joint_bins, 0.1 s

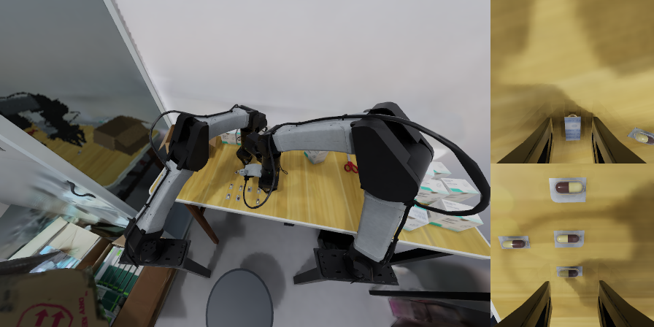R joints 46 111 78 -58 0 -36, 242 -61 37, -1 -2 -100, 99 -13 -1, 42. L joints -36 145 129 -75 0 77, 393 28 15, -2 1 -100, -92 38 2, 35. Camera -83 -11 553, 65 7 -76, 7 -100 -4

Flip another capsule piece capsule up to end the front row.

128 128 128 128 128 128 109 128 128 128 128 128 128 94
